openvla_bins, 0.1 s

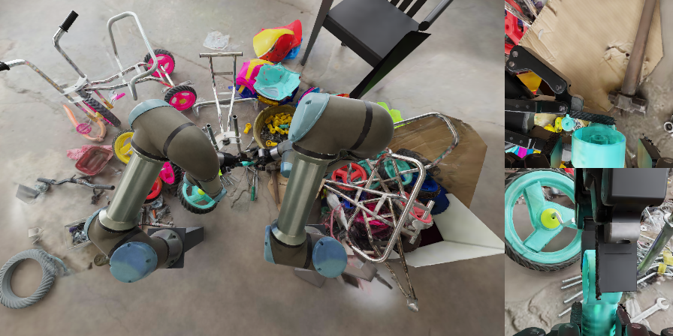R -9 -28 1027, -72 26 64, -14 -96 23, 26. L -41 -32 1002, 69 7 72, -67 42 61, 62. Camera 1290, 1 -23 -97

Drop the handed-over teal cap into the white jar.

128 128 128 128 128 128 0 128 128 128 128 128 128 167
